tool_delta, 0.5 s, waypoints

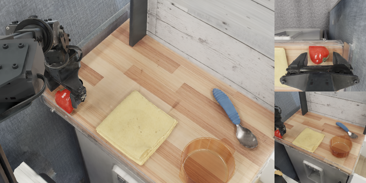R -129 566 381, 1 100 1, -77 0 64, 51. Camera 599, 0 83 56, 100 0 0

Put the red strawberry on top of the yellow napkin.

R502499512501501500458
